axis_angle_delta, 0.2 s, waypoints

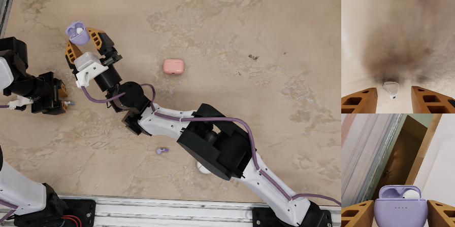R 391 234 210, 72 55 43, 41 -83 38, 49. L 300 325 20, 7 -33 -94, 99 17 1, 29. Camera 18 16 802, 31 0 -95, 4 -100 1

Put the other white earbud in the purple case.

right position: -0.1 0.0 -0.1; rotation: -0.47 0.75 -0.47 0.3; gripper: 4.2
left position: -0.4 0.2 -1.0; rotation: -0.32 0.72 -0.62 1.6; gripper: 2.1
